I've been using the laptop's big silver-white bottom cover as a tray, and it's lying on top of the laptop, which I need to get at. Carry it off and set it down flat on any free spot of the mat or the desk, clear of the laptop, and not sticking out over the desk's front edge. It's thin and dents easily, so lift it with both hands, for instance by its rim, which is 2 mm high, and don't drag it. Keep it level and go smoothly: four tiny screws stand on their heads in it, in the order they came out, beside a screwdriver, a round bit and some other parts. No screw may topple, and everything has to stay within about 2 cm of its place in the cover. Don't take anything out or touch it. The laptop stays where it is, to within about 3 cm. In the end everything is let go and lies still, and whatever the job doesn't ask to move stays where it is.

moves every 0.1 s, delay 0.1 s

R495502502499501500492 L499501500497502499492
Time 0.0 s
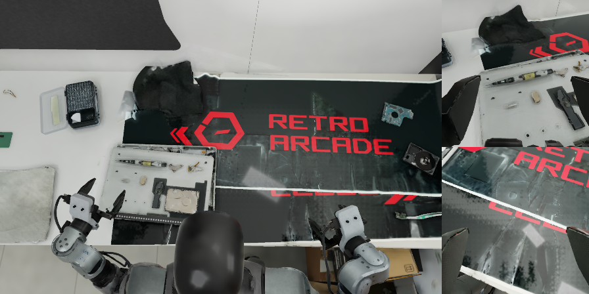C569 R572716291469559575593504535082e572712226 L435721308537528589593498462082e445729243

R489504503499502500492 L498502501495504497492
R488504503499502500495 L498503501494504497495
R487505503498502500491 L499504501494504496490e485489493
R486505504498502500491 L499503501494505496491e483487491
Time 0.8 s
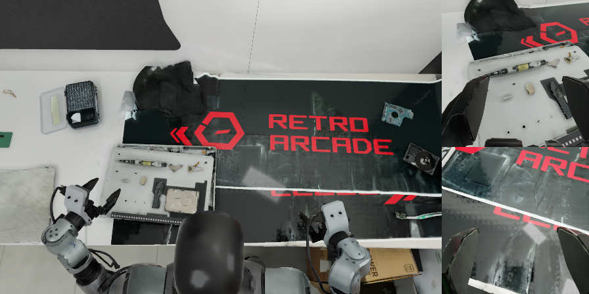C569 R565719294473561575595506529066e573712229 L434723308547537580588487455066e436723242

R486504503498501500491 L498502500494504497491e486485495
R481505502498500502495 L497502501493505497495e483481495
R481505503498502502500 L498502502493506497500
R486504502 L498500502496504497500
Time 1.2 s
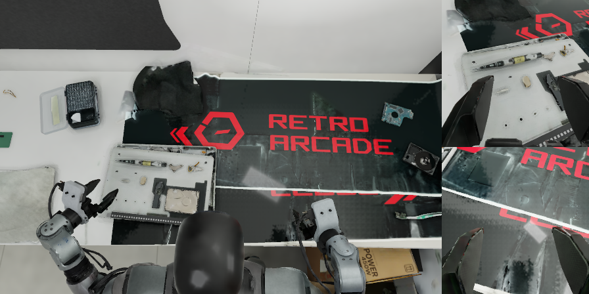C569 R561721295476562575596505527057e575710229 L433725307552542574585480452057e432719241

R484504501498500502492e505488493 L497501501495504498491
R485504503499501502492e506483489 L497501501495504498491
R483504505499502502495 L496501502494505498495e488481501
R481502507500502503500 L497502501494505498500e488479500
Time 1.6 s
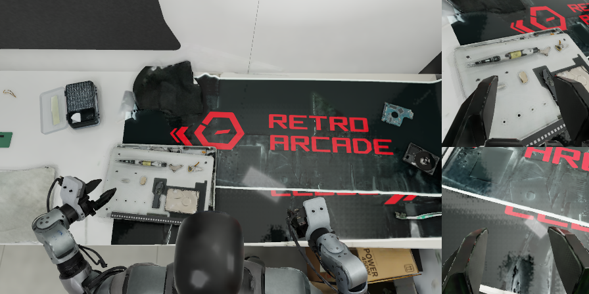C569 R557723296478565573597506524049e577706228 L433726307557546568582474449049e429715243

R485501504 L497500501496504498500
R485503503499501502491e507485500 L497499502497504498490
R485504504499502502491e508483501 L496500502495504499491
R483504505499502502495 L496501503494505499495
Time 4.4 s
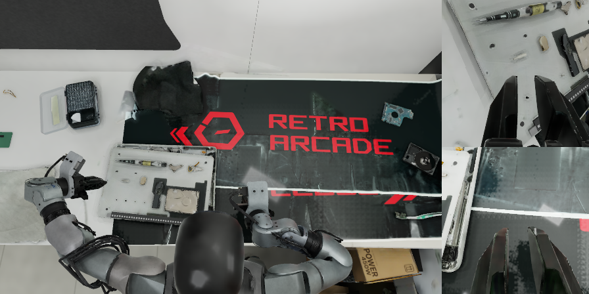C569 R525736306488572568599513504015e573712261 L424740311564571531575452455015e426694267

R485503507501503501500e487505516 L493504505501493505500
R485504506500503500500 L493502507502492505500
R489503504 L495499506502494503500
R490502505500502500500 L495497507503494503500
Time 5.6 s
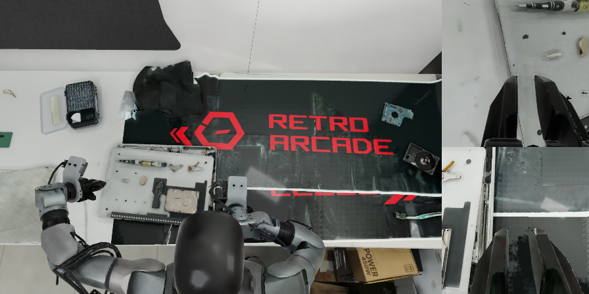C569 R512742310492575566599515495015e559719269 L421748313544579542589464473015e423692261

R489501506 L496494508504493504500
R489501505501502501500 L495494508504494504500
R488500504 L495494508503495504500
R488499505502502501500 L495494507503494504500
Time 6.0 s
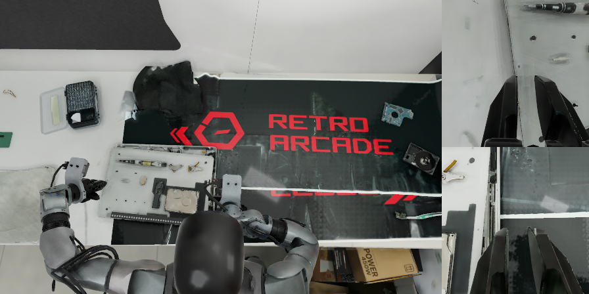C569 R509744311493576565599515493015e556720271 L421749314538580545592468478015e423691259

R490498506 L495494506503494504500
R491498506502501501500 L495494506503495503500
R492498505 L495493508504496503500
R491497504502500502500 L494493507504496503500
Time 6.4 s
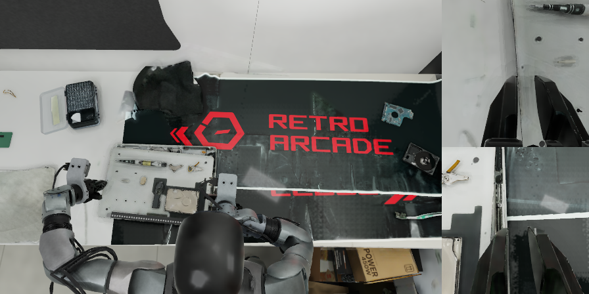C569 R507746312495576565599514490015e553720272 L421750314534581547594471483015e422690258

R491496504 L495493506503496503500
R491496504502500502500 L495492507503497503500
R493495504 L495492506503497502500
R493495504 L495493505503497502500
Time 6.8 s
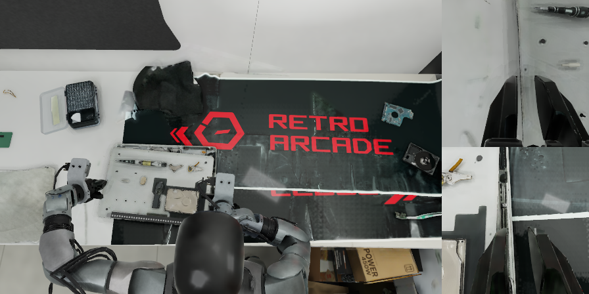C569 R505747313495576564598515489015e552721272 L420751315531582548595473485015e422690257

R493495504502500502500 L495493505503497502500
R492496504 L495492507504498503500
R492496504 L496495505502497502500
R492495504 L497498503501497502500
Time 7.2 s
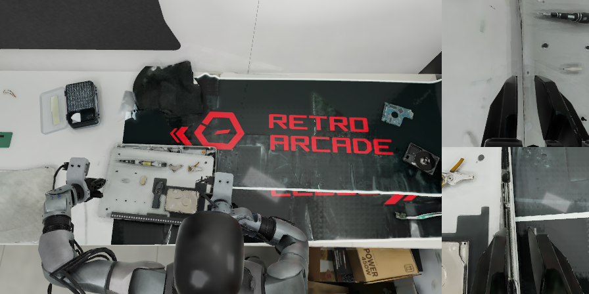C569 R504748313496577564598515488015e550721272 L419750316528581551596475487015e422689257

R492495504502500502500 L498499502501497502500
R492495504 L499499502
R492495504 L498499502501498501500
R492495504503500501500 L498498502501497502500
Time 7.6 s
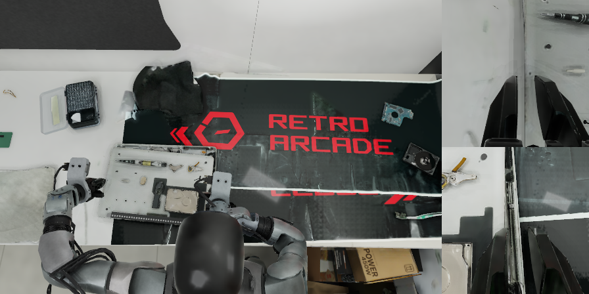C569 R503748314496577564598515488015e549721272 L419750316526582551597477489015e422689257

R491495504 L498499502501497502500
R493495503 L499499502
R495494503 L499497503
R496494503 L499498502
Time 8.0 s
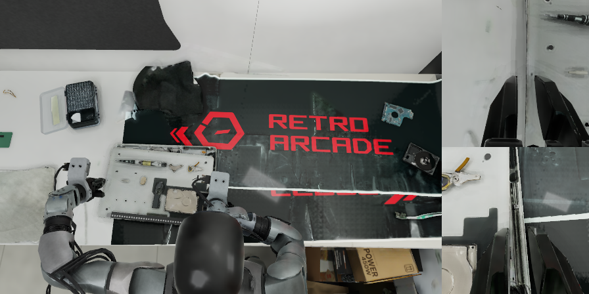C569 R502749314497577564598515487015e548722273 L419751316523582552597478491015e422689256

R496493502 L500498502
R496493502 L499499501
R496493502
R496494502
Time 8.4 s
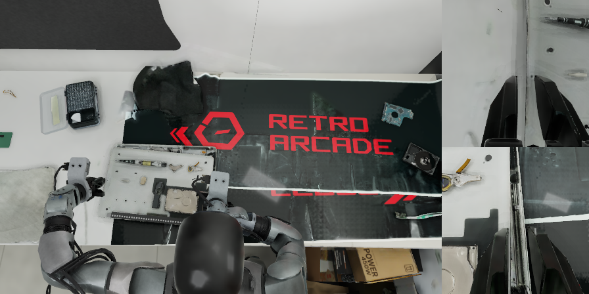C569 R502748314496576565598516487015e548721273 L419750317523582553597478492015e422689256

R497497501
R498498500
hold
hold
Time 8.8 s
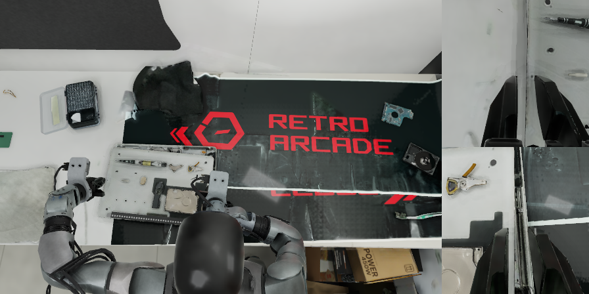C569 R501747315495575566598516488015e547721273 L419750317523582553597478492015e422689256

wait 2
R499502500 L501501500
R499503501 L502503500
R498505501 L502504501
R499505501 L502504501
R499505500 L503505501
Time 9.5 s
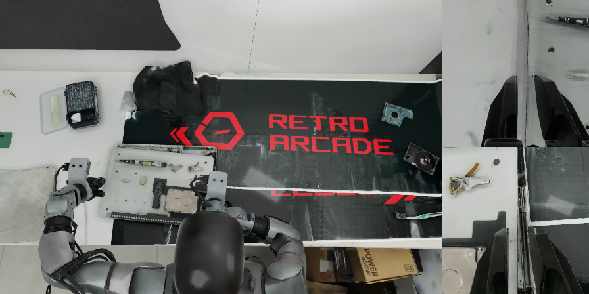C569 R500748315495575566598517489015e547722273 L419751317522582553597478492015e422689256

R500505500 L503505500
R500506500 L503506500
R500506500 L503506500
R500506499 L502507499
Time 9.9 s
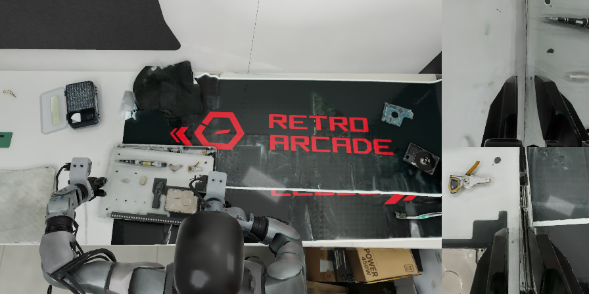C569 R500749315495575566598517489015e547722273 L420752317523581553597478492015e422690256

R500505499 L502507499
R500506500 L502507499
R501506500 L502507499
R501506500 L502507499
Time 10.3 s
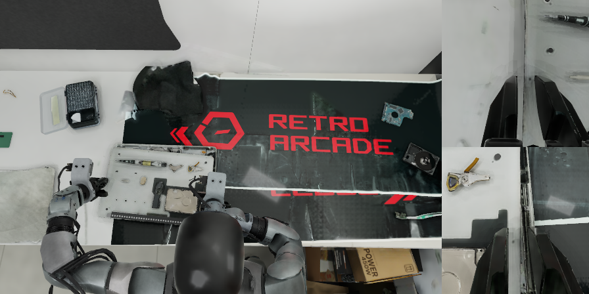C569 R499750315495575566598517489015e546722272 L420753318523581554597478492015e422691256

R500505499 L501507499
R501504500499501500485 L501506499499501500485
R501503499499501500485 L500504499499501500485
R501503499 L501502499
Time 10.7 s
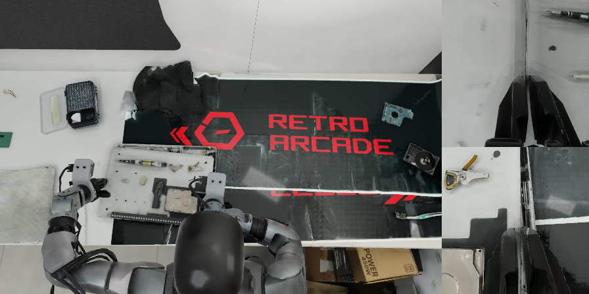C569 R499751315495575566598517488004e546722272 L420754317523582553597478492004e422692257

R501503499 L501503499
R501503500 L501503499
R501502500 L501503499
R502502500 L502503498
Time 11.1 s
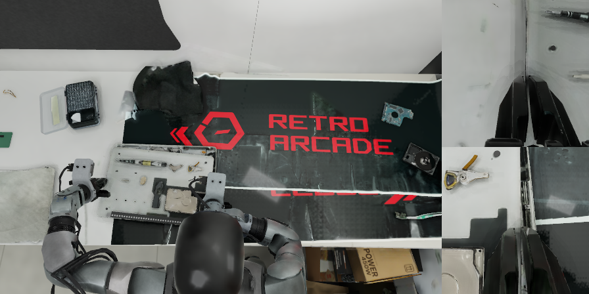C569 R499751315495575566598517488004e546722272 L420754318523581553597478492004e422692257

R501502499 L502503498
R501502499 L501502498
R501502500 L501502498
R501502500 L501502498
R501502499 L501502498
R501502499 L501502499
R501501499 L501502499
R501500500 L500500499
R500499500 L500498500
R500496500 L500495500
R500493500 L500492500
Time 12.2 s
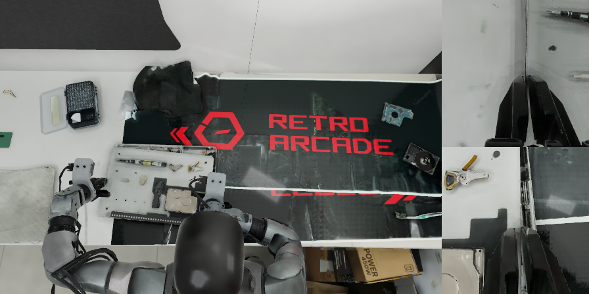C569 R499751315495575566598517488004e546722272 L420754318523582553597478491004e422692257

R499490500 L500489500
R499488501 L499486501
R499488502 L499486504
R499488503 L500487505
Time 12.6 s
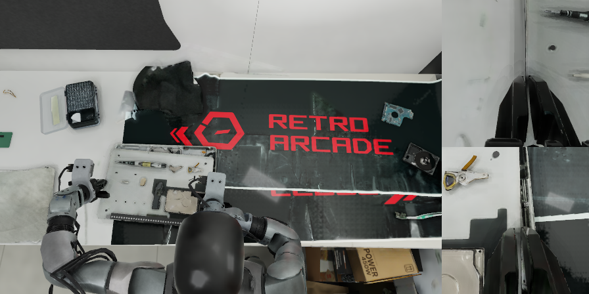C569 R499749314496577564598516487004e546722273 L420753316523583551597478492004e422690257

R499491503 L499489505
R498492503 L499490505503499500496
R498494503 L499491505503499500496
R498493503 L499491505503500500496
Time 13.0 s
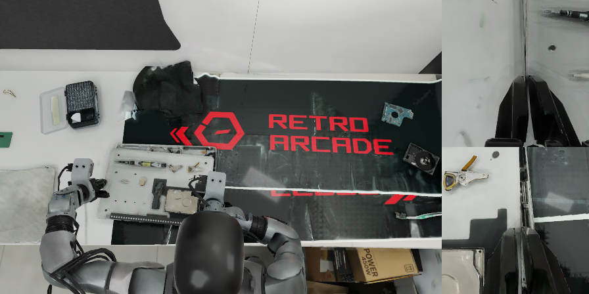C569 R500749314496577564598516487004e546722273 L421752316523583550597478492004e422690257

R498493503 L498491506504500500496
R498494502 L499492506503500500496
R499496501 L499494505
R499498501 L499496503
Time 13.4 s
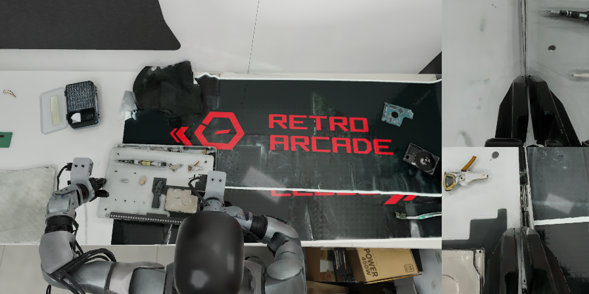C569 R500748315496576565598516487004e546722273 L421751317523583551597478492004e422689256

R499498500 L499498502
L499498502
hold
hold
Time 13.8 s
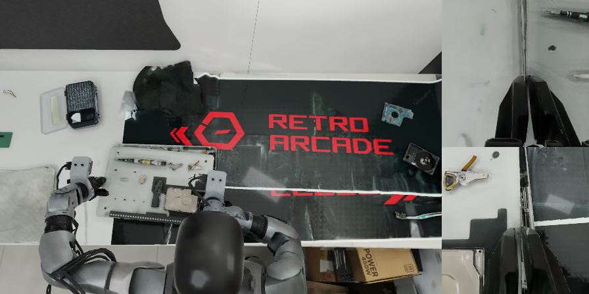C569 R500747315496576565598517487004e546721273 L421750317523582552597478492004e422689257

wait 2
R502500501 L502501500
R505500502 L505502501
R510499503 L511501503
R513499504 L515501503500500500496
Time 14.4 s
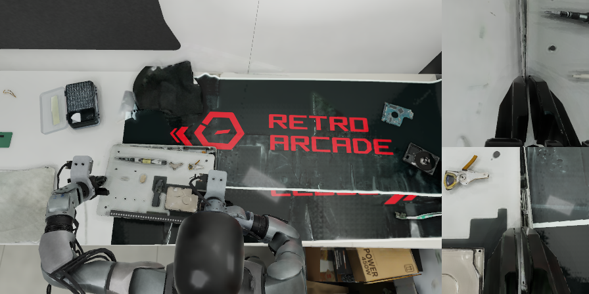C569 R500747316495575566598517488004e547721273 L421750318523582553597478491004e422689257

R513499503 L515501503
R513500503 L515501503
R514500503 L516501503
R516501504500500501496 L518502503
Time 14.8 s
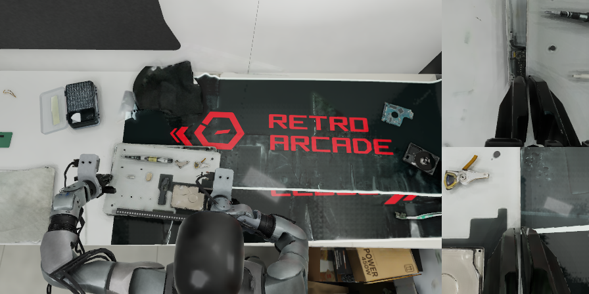C569 R506746317495575566598517488004e552720273 L427749319523582553597478491004e422689257

R516500504 L518502504
R513500504 L515501503
R513500504 L515501503
R514500504 L516502503500500499496
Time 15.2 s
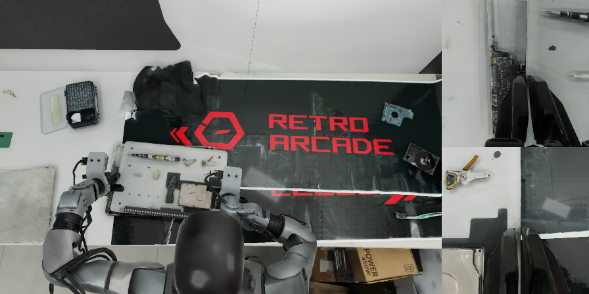C569 R511747318495575566598517489004e557719271 L432749321523582553597479491004e422691257

R517500504e511500493 L518502504e501513500
R516500504e510500492 L518501504e501514501
R513500504500501500496 L514500503
R513499505 L515499503
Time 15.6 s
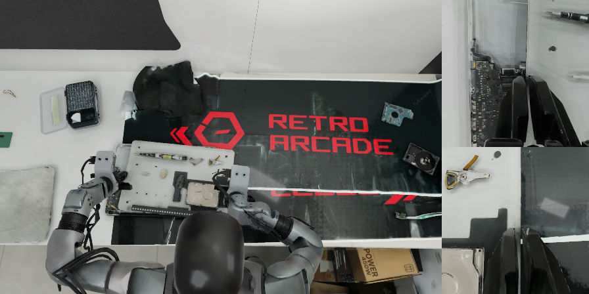C569 R516747319495575566598517488004e560718270 L437750322523581554597477492004e423694258

R516500505 L517501503
R519500505 L520501503
R518500504 L519501503
R515501503 L516502501e503514503
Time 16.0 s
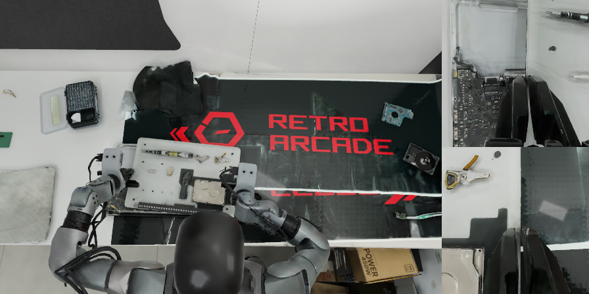C569 R520746321495574567598517489004e563717268 L442749324523581554597478492004e423696259

R515501503 L516502501e504516503
R516501504e507500492 L516501502
R517500505e507500491 L518500503
R518499506 L519500504
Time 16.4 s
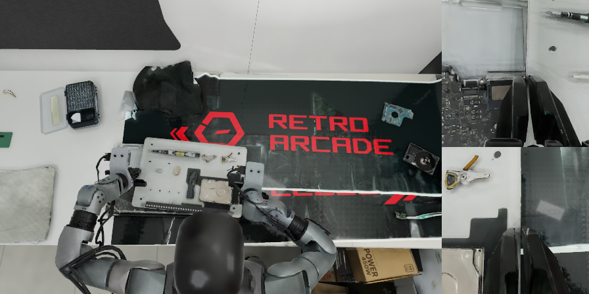C569 R526747322495575566598517488004e567715266 L447750325523581553597478492004e425701261

R516499505 L517500503
R515501504 L517502501e507515505
R517501503 L518502501e508517506
R518500504 L519500502
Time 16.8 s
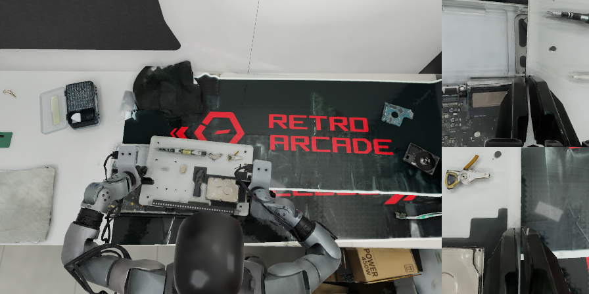C569 R531746323495574567598516489004e569714264 L452750326523581554597478493004e426703263

R518499505e506498492 L519498503
R515500504e503501492 L517500502
R517501504 L518501502
R518500505 L519500502e511515507
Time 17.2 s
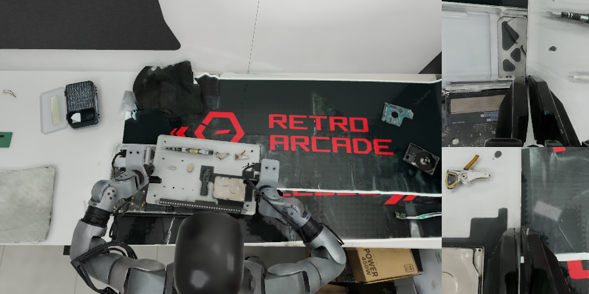C569 R536747324494575566598517489004e572713262 L457750327522581554597479492004e429708265

R520499506 L522500503e513518508
R519499506 L521499503
R515499505 L516498503
R517500504e502501493 L518500501
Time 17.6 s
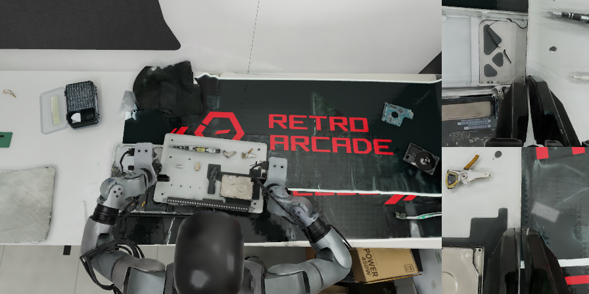C569 R541746325494574566598517489004e574711260 L462750328522581554597479493004e433712268

R519500504e502501493 L521500501
R521499505 L523499502e515514508
R521498506 L523499502e517515508
R518498504 L518499502
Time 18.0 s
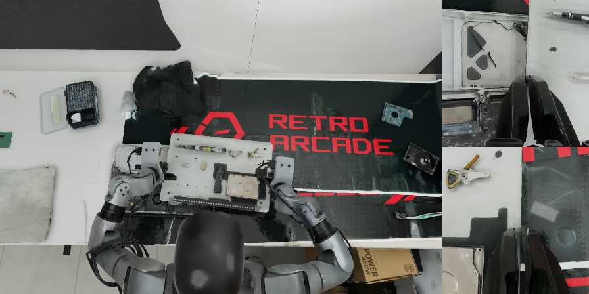C569 R547747325495575566598517489004e575711259 L468750329522582553597479493004e436715270

R517498504 L518498502502503500496
R518498505e502499495 L520498502
R521499505e502500495 L523498503
R523499505 L524498503e519510509
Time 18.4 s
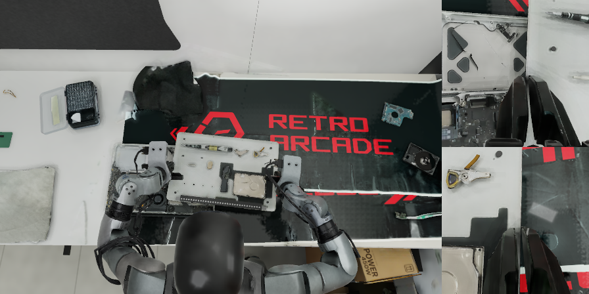C569 R551747326494575566598518489004e576709258 L472750330522581554597479493004e440718272

R519499504 L521499502e518510507
R518498504 L520499501
R518498504 L519497502
R522498504 L523498502
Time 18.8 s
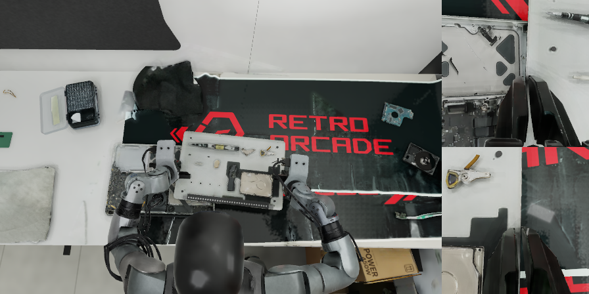C569 R555747327494575566598517489004e577709257 L477750330522581554597479493004e444720273

R523499504 L525498502
R519498504 L521498502e519507506
R519498504e501499498 L521498501e520507506
R520498504e502498498 L521498501
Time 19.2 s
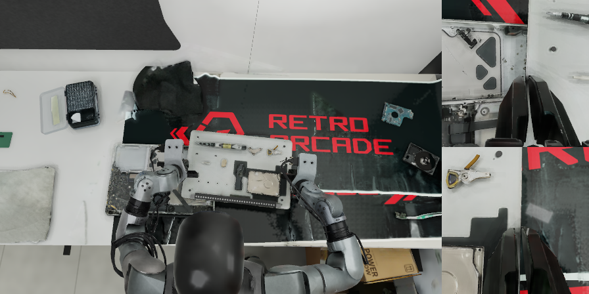C569 R561747328494575566598517489004e578706256 L482750331522581554597479493004e449721275

R521497504 L523496502501503501496
R523497504 L524497502501503501496
R519497503 L521498501
R519498503 L521498501502503500496
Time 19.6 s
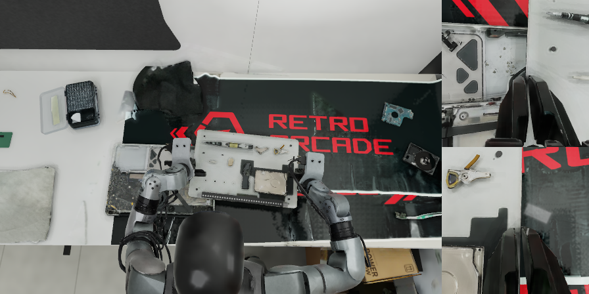C569 R566747328494575566598518489004e579705256 L487750332522582554597479493003e454723277

R520497503 L522497501502503500496e519503504
R523496504 L524497502502503500497e521503504
R523496504 L525496502502503500496
R519496504 L520496502502503501497
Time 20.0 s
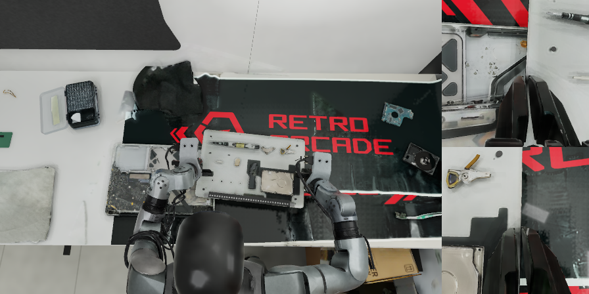C569 R572747329494575565598518489004e580703256 L493750332522582553597478493003e459724278

R519496504 L521496501502503501497
R521496504 L523496501502502501497
R523496504 L524496501502502501497
R523495505 L525496501502503501497
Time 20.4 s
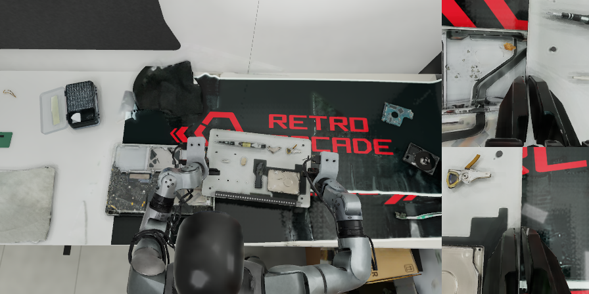C569 R576748329493575565598518489004e580702256 L497750333522582553597479493003e463723279

R520495504 L521496501502503500497
R520495504 L522496501503503500497
R522495504 L523496500503503500497
R525495504502502500496 L525495501503503501497
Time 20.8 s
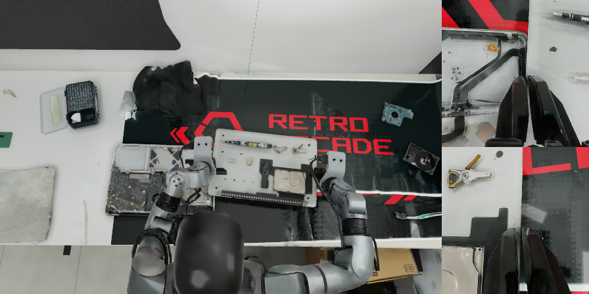C569 R582748330493575565598518490004e581700257 L503751333521582553597478494003e466723280

R525495504502502500496 L526495501502503501497
R521495503502502499496 L522495500502503501497
R521495503502502499496 L521496500502503500497
R521495503502502499496 L522496500503503500497
